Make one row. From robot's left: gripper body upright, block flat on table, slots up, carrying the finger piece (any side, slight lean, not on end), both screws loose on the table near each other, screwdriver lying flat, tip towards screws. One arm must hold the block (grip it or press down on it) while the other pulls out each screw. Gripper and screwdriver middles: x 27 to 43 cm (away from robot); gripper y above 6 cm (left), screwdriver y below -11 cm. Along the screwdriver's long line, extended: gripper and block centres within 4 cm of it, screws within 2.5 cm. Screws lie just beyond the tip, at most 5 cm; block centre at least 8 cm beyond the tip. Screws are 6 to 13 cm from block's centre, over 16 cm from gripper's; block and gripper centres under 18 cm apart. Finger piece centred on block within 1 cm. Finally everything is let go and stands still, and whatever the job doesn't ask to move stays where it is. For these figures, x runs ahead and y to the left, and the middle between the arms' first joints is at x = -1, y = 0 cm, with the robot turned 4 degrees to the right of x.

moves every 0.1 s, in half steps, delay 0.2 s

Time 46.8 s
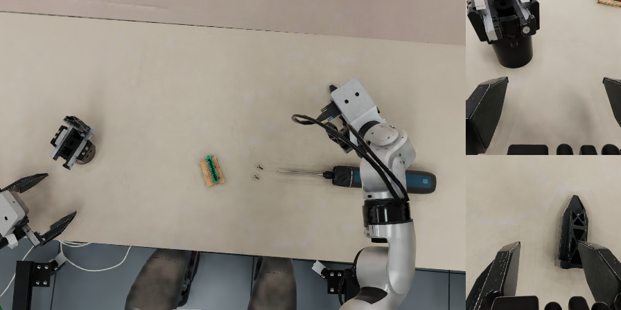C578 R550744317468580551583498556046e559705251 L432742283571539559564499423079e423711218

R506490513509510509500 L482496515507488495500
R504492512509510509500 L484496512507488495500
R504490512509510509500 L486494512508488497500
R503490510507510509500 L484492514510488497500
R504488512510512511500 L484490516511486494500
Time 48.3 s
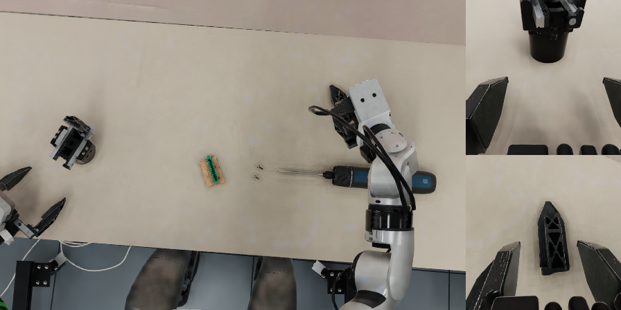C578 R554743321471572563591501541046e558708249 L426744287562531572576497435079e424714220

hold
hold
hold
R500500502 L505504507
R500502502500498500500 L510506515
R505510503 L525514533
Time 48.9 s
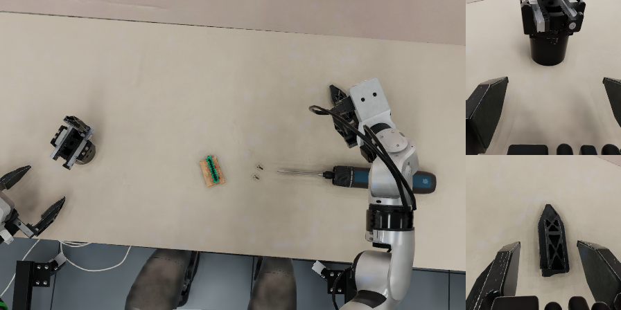C578 R554743321471571564591501541046e558708249 L426743287562530572576498436079e424715220

R506518503 L534524544
R505526505498496498500 L541528549
R499528506 L541530545494502503500
R501530506 L538528539494502503500
R501528504 L533526536494502503500
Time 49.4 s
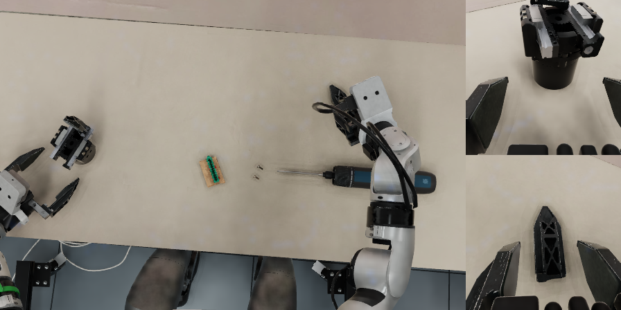C578 R554744322469570564591502542046e558707250 L432744296562527573577499436079e426717225

R497528505498496498500 L528522528
R495528505 L523520523
R496526503 L518516516
R498522500 L514512510
R500516498 L509510505
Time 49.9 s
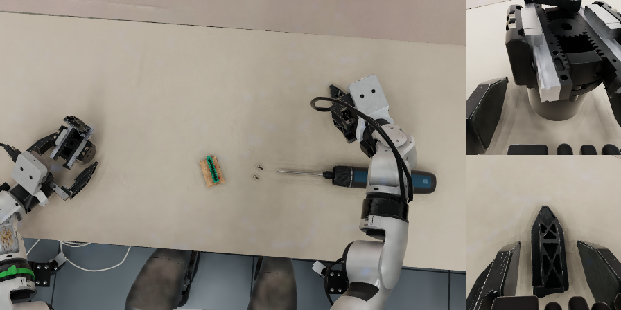C578 R554749324468570564590502543046e555706253 L438747304562528573576498435079e428719231

R498512498 L506508503
R498508498497498496460 L504506501498502502460
R498506498497498496460 L504504501498502502460
R497506496497498496468 L506504501498502502460
R497506496497498496470 L504504501498502502460
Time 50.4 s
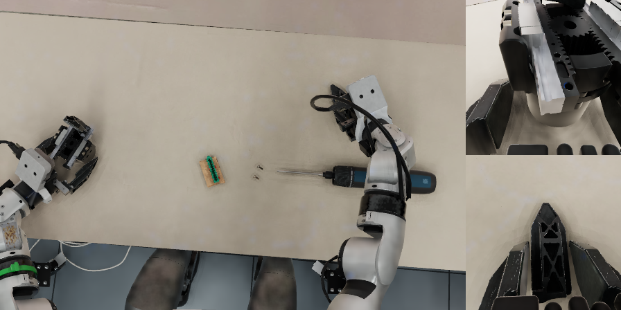C578 R554750325468570564591502542032e554706254 L439748304562529573576498436059e429719232

R497506496497498496470 L504504501498502502460
R501508496498500498470 L504504499500500500460
R502492498 L502494498
R502480498 L502486498
R502456498 L500470498
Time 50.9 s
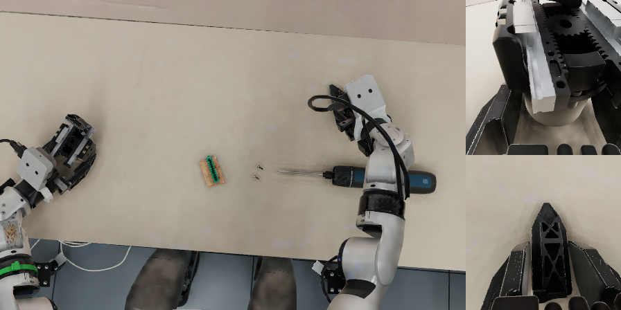C578 R554750325469571563590501543031e554706254 L440748305562530573576498435052e429719232

R500440498 L498456500
R498456498 L499458504
R494476501 L499462510508500497490
R494490503 L499474510508500497490
R496490503 L497476508508500497490
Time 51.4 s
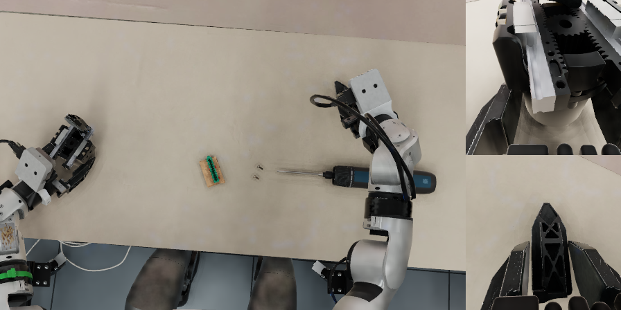C578 R554743324470572562590500543031e556704253 L440746303562534571576497435052e427718229

R498492502 L499476510510500499490
R498492502 L499476510510500499490
R500494502 L499480508508500499490
R500494502 L501486504
R500496502 L500494502
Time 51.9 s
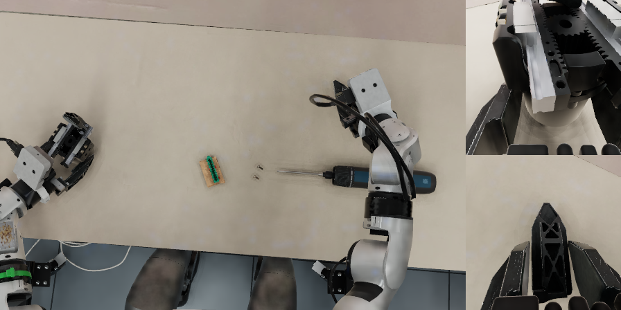C578 R554742324470572562590501543031e556704253 L440744304562532572576497435052e427718230

hold
hold
hold
R491500493497498496490 L504502499
R484500486493496493490 L508500499500498500490
R463502467488494490490 L520500495500496500490
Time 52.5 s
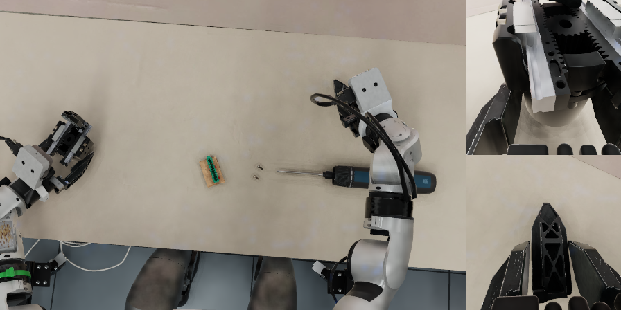C578 R554742324469572563590501543031e557704252 L440743304562530572576498435052e427718229

R449512451484494488490 L531504492
R437510442486494490490 L539504490498496498490
R433506443491494491490 L541502492
R431506441491494493490 L543504490
R431504443493494493490 L541504490
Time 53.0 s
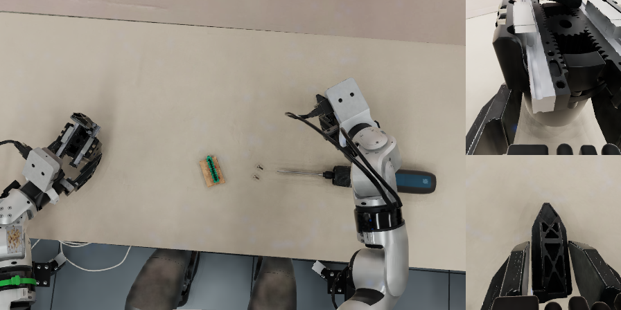C578 R545742317471578556588498547031e557708250 L444743304560530574578499437052e427718226

R435504442495494493490 L541504490498498500490
R435504442495494493490 L539504490
R458504459497498496490 L529506492
R460504459500498498490 L527506492
R453508452502496498490 L529508490498498502490
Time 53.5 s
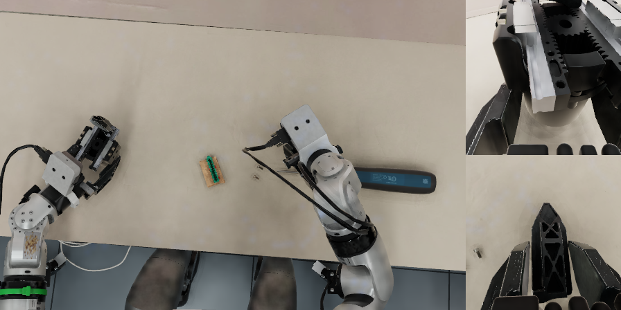C578 R530742305472581552585496552031e554714247 L452742302559530575579498439052e428719223

R433508441501488504490 L533508489
R429508441503488506490 L535508489498498500490
R438504448509490505490 L533510489
R454504462507494505490 L525510490
R463502467507494505490 L523510493500498502490
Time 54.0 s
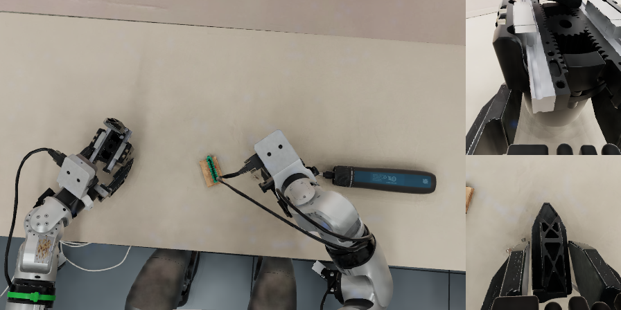C578 R520742296472579554583492555031e554716245 L458742301558530576580498440052e429721222

R468504470509496505490e505512481 L521512493
R470504474507496505490e514504482 L521512491
R472506476507494505490 L517514492498498502490
R470508476505494507490 L515516494
R477508479505496505490 L513516494
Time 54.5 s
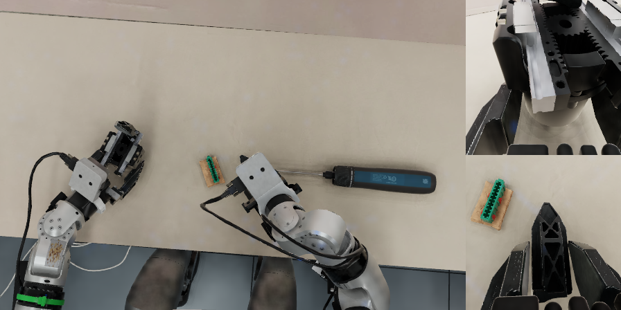C578 R513741291468574559581490558031e554719241 L461743301557529577581498442052e431722221

R484506486507498505490e516498486 L509516495
R484506486507496505490e520494485 L507518495500498502490
R484508484509496505490 L506518497
R478504485509496509490 L506520497
R484506486511496507490 L505522495
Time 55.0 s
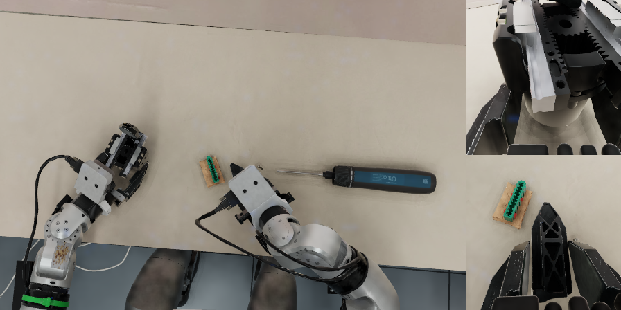C578 R509742287463570561579490560031e557719239 L463745300555530578582497443052e432723220

R491504491509498505490 L507516495
R495504495 L508508497
R497506496 L508504497
R499506496 L508504497
R499508496 L508504497
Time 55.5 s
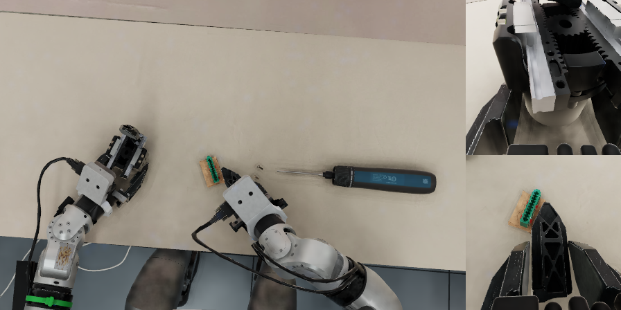C578 R507741286458564564578489562031e558720236 L462748300554530579583498444052e433724220

R499508496 L508504497
R500506498 L506504497
L504502497
hold
hold
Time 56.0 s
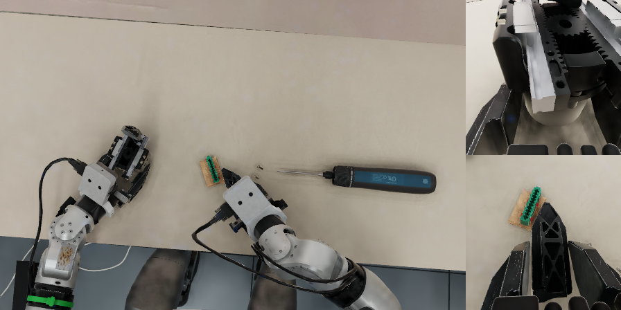C578 R507742286459564564578489561031e558720235 L463748300554530578583498444052e434724220

hold
R495500505
R487500510
R475502522
R468502533500502498490
R467504535
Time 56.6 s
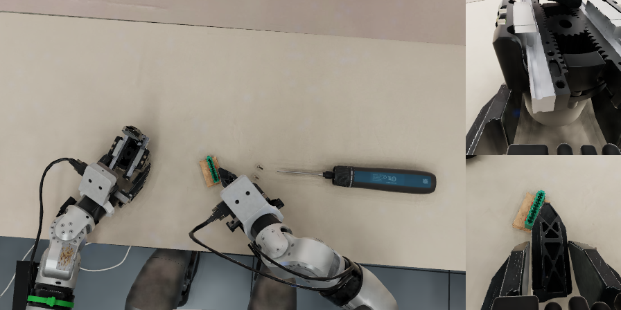C578 R504742286457564564578490562031e556721236 L463748300554530578582498444052e434724220

R472506530
R487506520499504496490
R488506518
R488504518
R486502518
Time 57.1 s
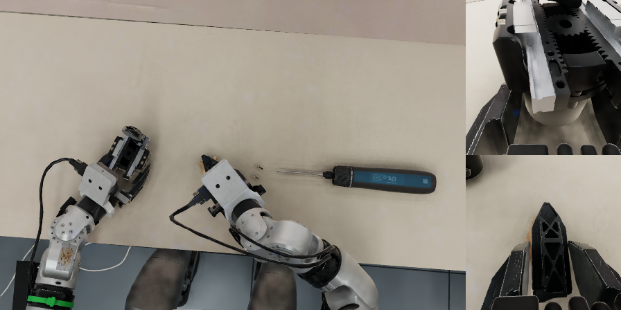C578 R498743292458565564579491561031e550721242 L463748300554530578582498444052e434724220

R492506513
R493510509502502500490
R495508507
R497510505
R498512502
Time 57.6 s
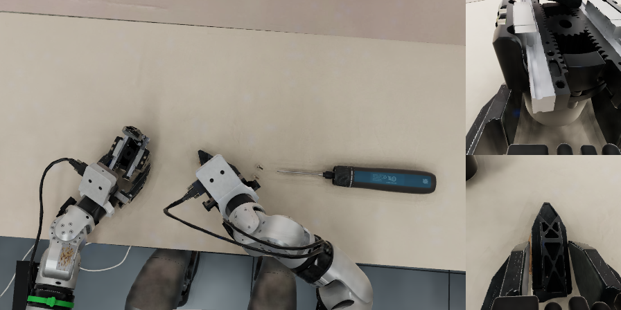C578 R496745294460565565580490560031e548722244 L463748300554530578582498443052e434724220

R500508502
R500504502
R502504500
R502504500
R504504499
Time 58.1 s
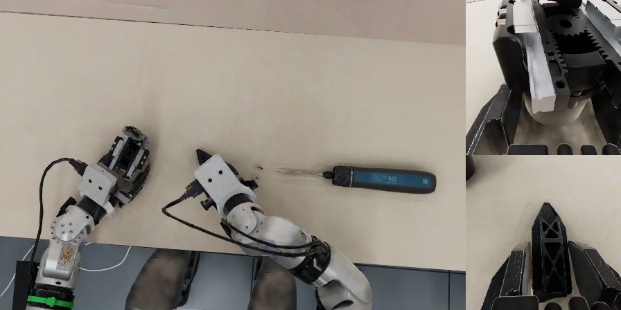C578 R495746295460564565580490559031e547722243 L463748300554530578582498443052e434724220

R504504499
R502504500
R502502500
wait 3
R502502500500500498517 L500500500500500500529
R502502500500500498517 L500500500500500500529
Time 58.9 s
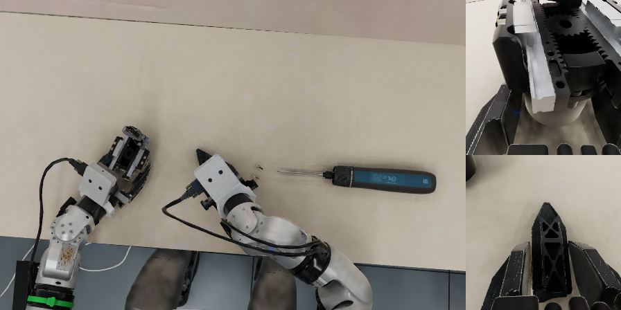C578 R495746295459564565580490559031e548722243 L463748300554530578582498443052e434724220

R502502500500500500515 L500500500498500500524
R494492503 L498504500496500501505
R494492503 L498506500
R496494501 L498504500
R498496500 L496504499
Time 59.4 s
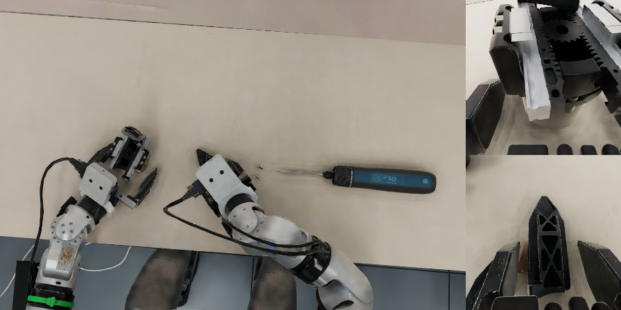C578 R496748295461565565580489559047e548722243 L464748300555530578582499443079e434724220

R498486500 L495500497
R500476500 L493496493
R509454495498498502500 L490490485
R511434490499494506500 L489482479
R531434477499490506500 L484476474
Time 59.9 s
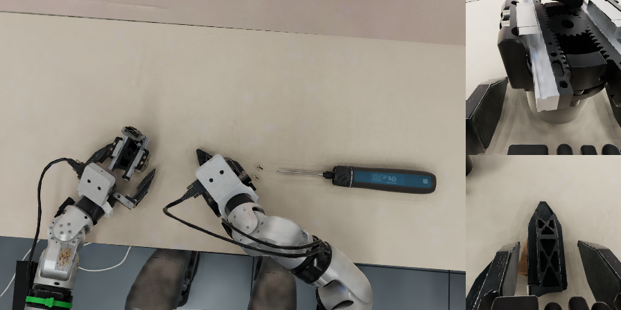C578 R496745295461565565580489559047e548721243 L462748299554531578582499443079e433723219

R550444467499490508500 L484472474
R554456464499490508500 L484472476
R551462460499490510500e574464465 L484470474
R553462458499488510500e578456455 L482470470
R555464458499490510500 L480468471
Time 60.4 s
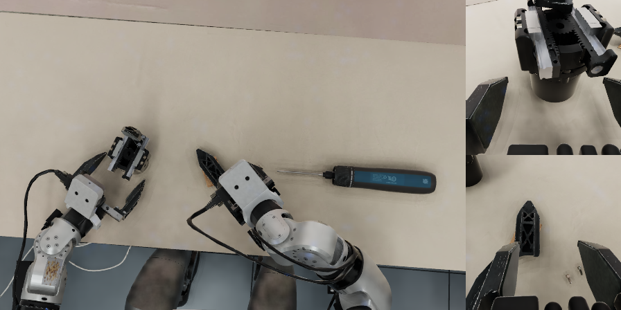C578 R505734290455563563577492563047e556718241 L458744294554532578582499443079e431720214

R522472473500492512500 L488476484
R524474481501494510500 L492480487
R526478482499494508500 L494484489
R536478483 L492484487
R529476490503498506500 L492486489
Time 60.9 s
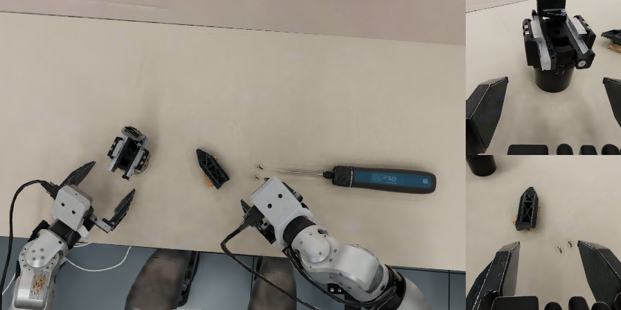C578 R514729282447561559573497569047e567712232 L455739289554531578582499443079e429716209

R525482490503498506500 L495490491
R523486495 L495492493
R520484499505500503500 L495492493
R518486499503498504500e513478476 L495492493
R520488499501498504500e512476474 L497492492
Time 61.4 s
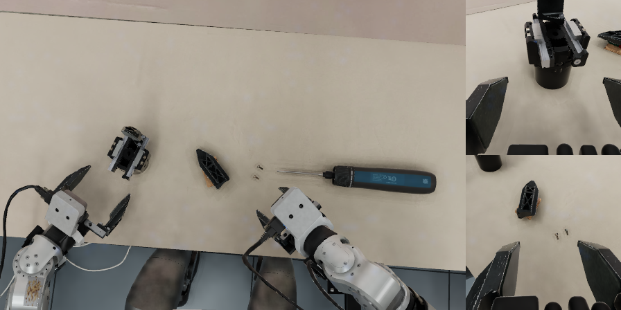C578 R519726278444560557571499571047e572708224 L454738287554531578582499443079e429714207

R520490499501498504500 L497494494
R516490502501498506500 L497494494
R515492504 L497496496
R511494507
R509498507
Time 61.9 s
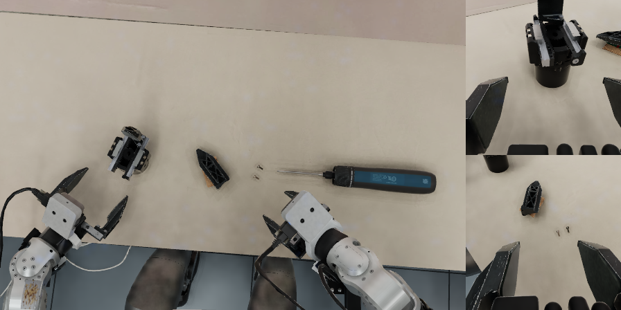C578 R521725276439558554568502574047e574705219 L453737286554531578582499443079e428714206

R509500507
R509500507
R509500505
R506498503
R505498503
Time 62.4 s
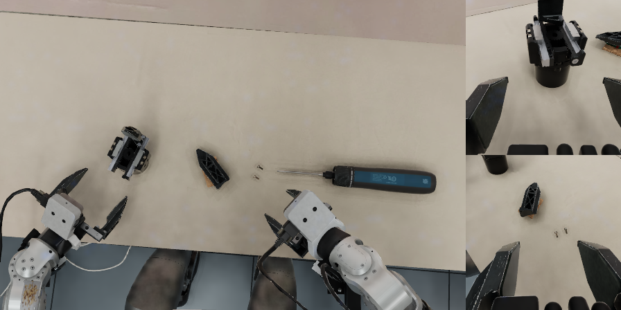C578 R522724277439557555568502573047e574704219 L453736286554530578582499443079e428713205

hold
hold
hold
hold
hold
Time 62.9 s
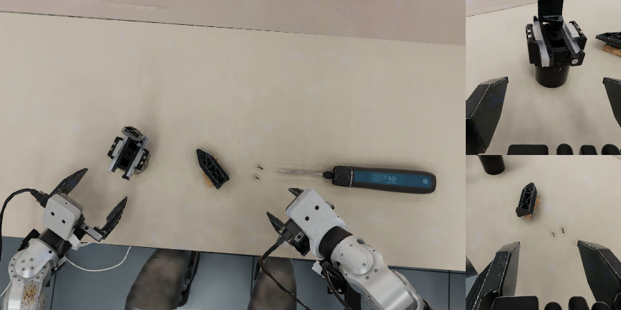C578 R523724277440557556569501573047e574704219 L453736286554530578582499443079e428713205

hold
hold
hold
hold
hold
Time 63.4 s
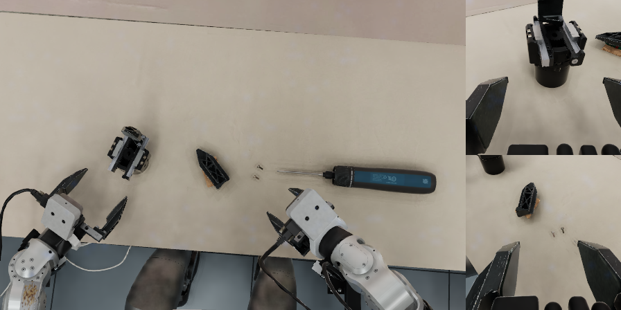C578 R523724277440557556569501573047e574704219 L453736286554530578582499443079e428713205

hold
hold
hold
hold
hold
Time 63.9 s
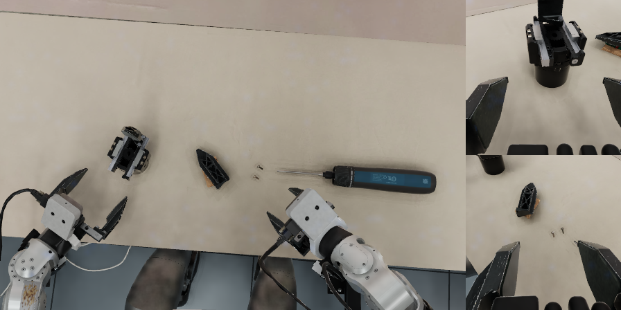C578 R523724277440557556569501573047e574704219 L453736286554530578582499443079e428713205

done
